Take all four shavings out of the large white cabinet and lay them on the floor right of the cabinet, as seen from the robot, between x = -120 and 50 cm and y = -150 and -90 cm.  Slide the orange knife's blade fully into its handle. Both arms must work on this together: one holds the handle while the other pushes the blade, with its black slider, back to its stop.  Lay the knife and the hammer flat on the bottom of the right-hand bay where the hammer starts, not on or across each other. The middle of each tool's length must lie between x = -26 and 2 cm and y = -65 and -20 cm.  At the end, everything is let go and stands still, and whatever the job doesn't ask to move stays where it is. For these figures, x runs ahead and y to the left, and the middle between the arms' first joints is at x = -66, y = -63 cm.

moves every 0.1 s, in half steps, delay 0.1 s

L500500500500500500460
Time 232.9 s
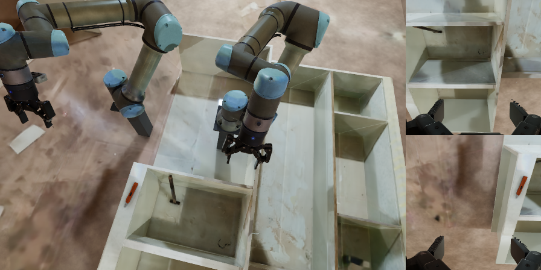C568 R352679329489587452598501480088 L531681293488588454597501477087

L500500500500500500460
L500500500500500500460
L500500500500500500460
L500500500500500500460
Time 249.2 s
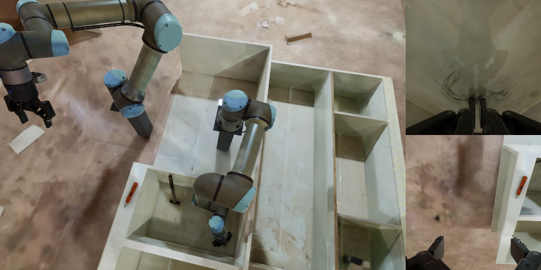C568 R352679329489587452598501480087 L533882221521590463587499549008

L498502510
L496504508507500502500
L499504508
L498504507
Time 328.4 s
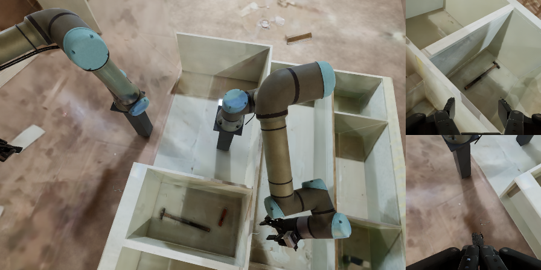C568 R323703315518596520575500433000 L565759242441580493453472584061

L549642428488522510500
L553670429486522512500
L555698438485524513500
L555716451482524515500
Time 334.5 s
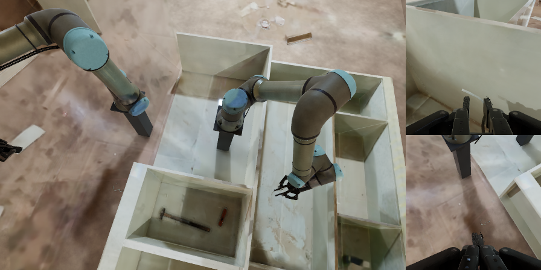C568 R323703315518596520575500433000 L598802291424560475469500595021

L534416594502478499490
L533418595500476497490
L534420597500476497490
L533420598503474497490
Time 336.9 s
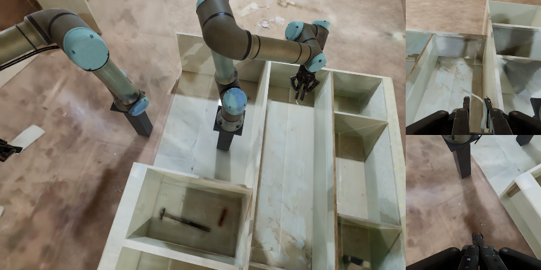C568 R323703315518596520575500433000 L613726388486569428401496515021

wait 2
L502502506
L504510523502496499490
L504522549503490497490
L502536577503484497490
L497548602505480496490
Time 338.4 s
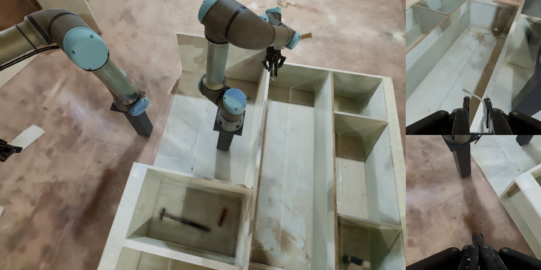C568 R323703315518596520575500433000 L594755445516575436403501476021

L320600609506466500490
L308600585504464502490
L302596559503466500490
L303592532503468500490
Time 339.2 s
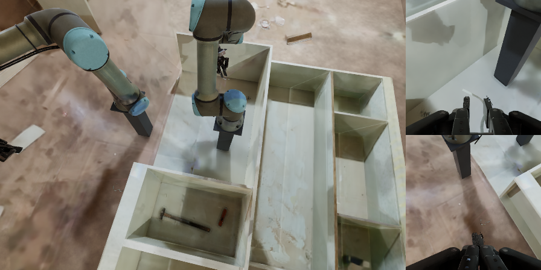C568 R323703315518596520575500433000 L528788466539578452420503440021

L385554456500480500490
L408544459502484499490
L435532466500488500490
L461520478499494498490
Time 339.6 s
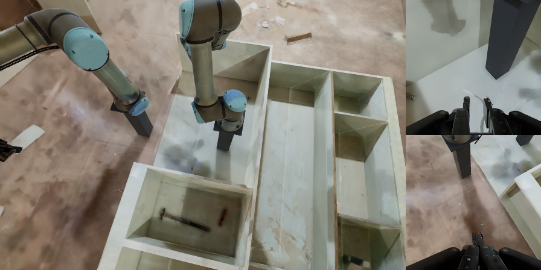C568 R323703315518596520575500433000 L508798459545578457428503431021

L484508490
L496504495
hold
hold
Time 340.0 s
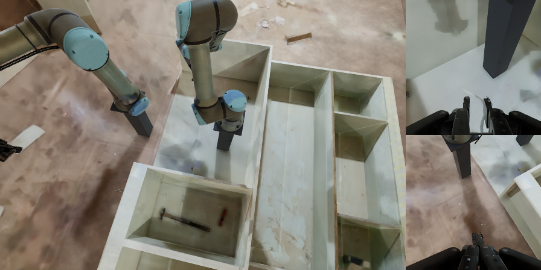C568 R323703315518596520575500433000 L505800457546578457429503430021

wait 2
L494504502
L476514515501506502490
L449532532502514506490
L419550550501522507490
L392570562501530507490
L369588568499536508490
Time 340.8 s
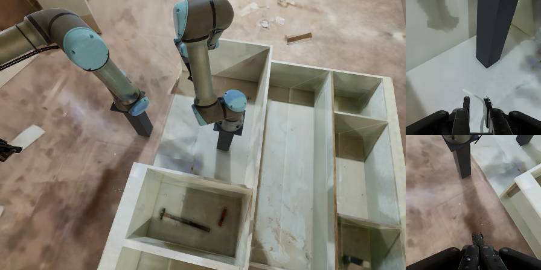C568 R323703315518596520575500433000 L495806463539580454422502437021

L349606569499542508490
L334620566496546508490
L322634558492548506490
L314646546490552506490
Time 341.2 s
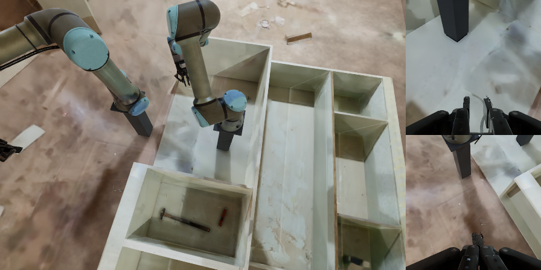C568 R323703315518596520575500433000 L467825475522581445409497460021

L311654533485552504490
L315658516483554501490
L324658502480552501490
L334654485479550500490
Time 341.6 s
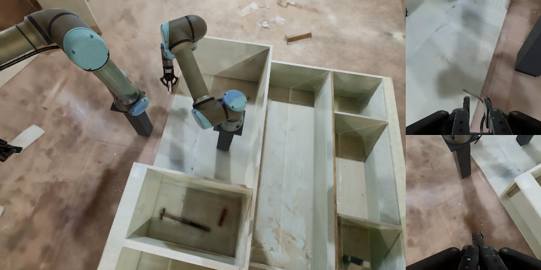C568 R323703315518596520575500433000 L434853481499576435401492492021

L349644475476546499490
L367632463475542498490
L389618458476536496490
L407600455478530495490
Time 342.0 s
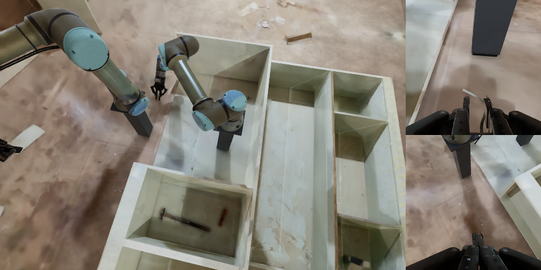C568 R323703315518596520575500433000 L407878477480566427403494522021

L428580458481524495490
L450558466485520497490
L471536478492512499490
L488516492497506500490
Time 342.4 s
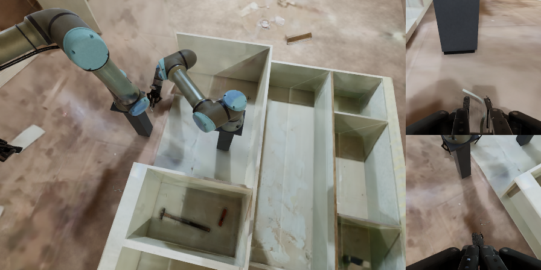C568 R323703315518596520575500433000 L395892470470558424407500536021

L496504498
hold
hold
hold
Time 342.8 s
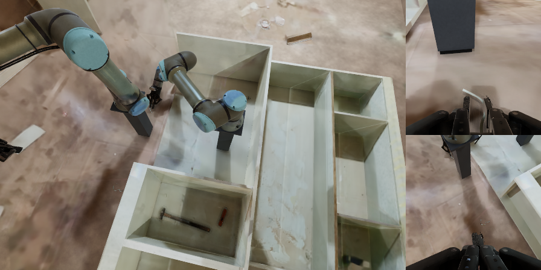C568 R323703315518596520575500433000 L394894469469557424407500538021

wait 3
L498498501500500500526
L498498501500500500526
L500500500500500500526
L500500500500500500517
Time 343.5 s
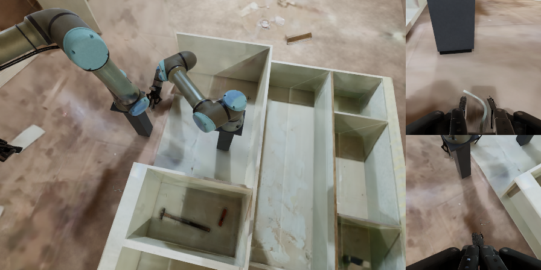C568 R323703315518596520575500433000 L394893469469557424407500538036

hold
hold
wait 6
L504488499
L509476498
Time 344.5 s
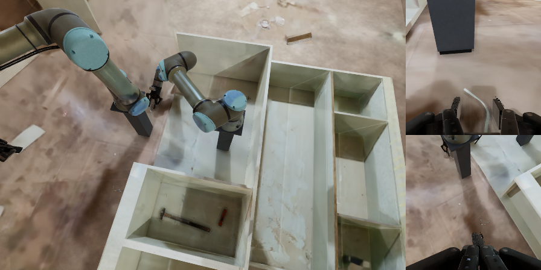C568 R323703315518596520575500433000 L394893469469557424407500538046

L520452493
L530436493
L546408490
L555392491
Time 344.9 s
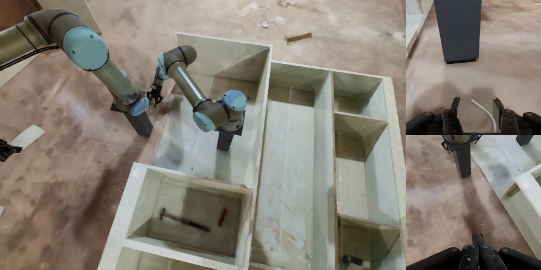C568 R323703315518596520575500433000 L397884467469557424407500538046

L566384489503500500500
L568386490504500502500
L573390491
L574392492503500503500
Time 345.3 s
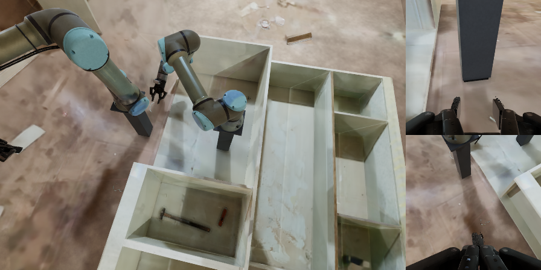C568 R323703315518596520575500433000 L409864465469558425407499538046

L580394493505500503495
L583396493505500503495
L587398495505500503494
L589400494
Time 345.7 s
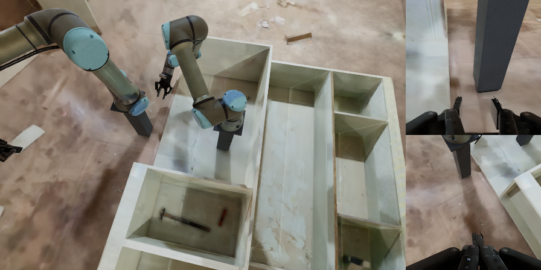C568 R323703315518596520575500433000 L423845463468559426407497538042

L591402494504500505500
L593404495505500503500
L597408497507498505500
L598410496505498503500
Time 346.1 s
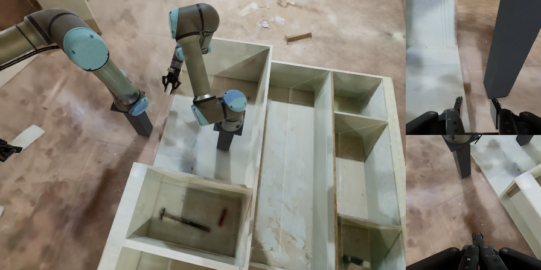C568 R323703315518596520575500433000 L439827462466560428407493537040

L601414499505498506500
L602414498505500506500
L605418498505500506500
L605418498505500503500
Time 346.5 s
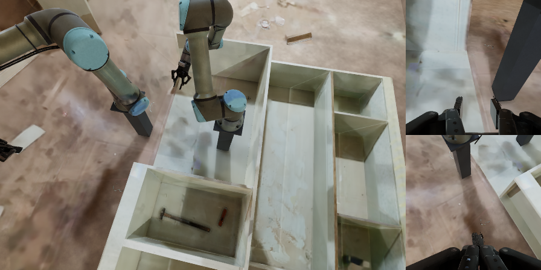C568 R323703315518596520575500433000 L457811462465562429407489536040

L607420499507498505500
L608420498507498505500
L610424497505498506500
L610424497505498506500
